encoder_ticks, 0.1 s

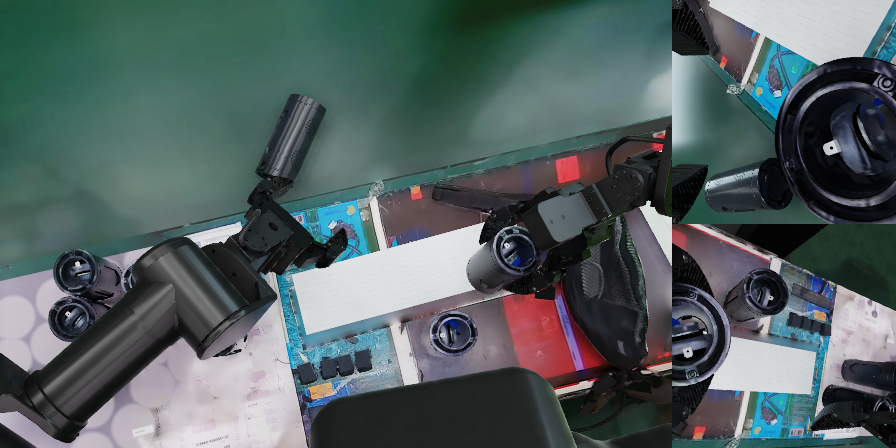R joints -75 -85 114 -125 -21 7 42, 227 -210 192, -13 55 -82, 98 18 -3, 62. L joints -33 39 -63 -114 -135 -55 -8, 374 13 125, 34 -47 -81, 85 53 5, 94. Camera 156 39 1206, 17 -5 -98, -26 -97 0
1197,1080,3345,631,1814,2125,2529,62,1676,2495,1326,754,514,1421,1961,94

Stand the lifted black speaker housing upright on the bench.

1224,1038,3375,533,1879,2225,2450,30,1637,2442,1354,862,547,1376,1983,94
